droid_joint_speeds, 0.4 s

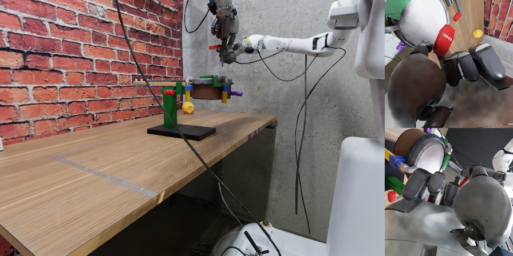R joints -49 -76 -11 -124 55 -6 37, 403 -62 359, -51 76 -39, -85 -39 35, 26, tips -64 -145 228, -60 -178 227, -30 -140 134, -6 -137 139, 10 -146 127. L joints -20 61 61 -129 20 -36 -38, 404 4 345, 39 10 -92, 30 -95 3, 6, tips -53 163 213, -53 177 215, -28 153 120, -7 157 116, 12 161 110. Camera 28 820 242, 52 -83 -22, -85 -53 0

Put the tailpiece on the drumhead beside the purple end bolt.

[-1.24, 0.19, 1.45, -0.44, -0.19, -0.54, -0.02, 0.70, 0.000, 0.000, 0.000, 0.000, 0.000, 0.000, 0.000, 0.000, 0.000, 0.000, 0.000, 0.000, 0.000, 0.000, 0.000, 0.14, 0.08, -0.05, -0.17, 0.25, -0.24, 0.29, 1.00, 0.000, 0.000, 0.000, 0.000, 0.000, 0.000, 0.000, 0.000, 0.000, 0.000, 0.000, 0.000, 0.000, 0.000, 0.000]
